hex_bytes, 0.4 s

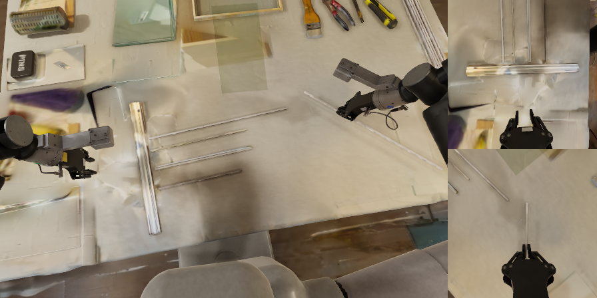R 346 750 346, -29 94 19, 56 1 83, 5. L -374 723 171, 13 99 3, 22 0 -98, 30. Camera 796, -1 96 29, 100 1 0

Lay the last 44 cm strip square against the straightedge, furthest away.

9F969F8A98567FC6E5FFF8008008008008008008E3
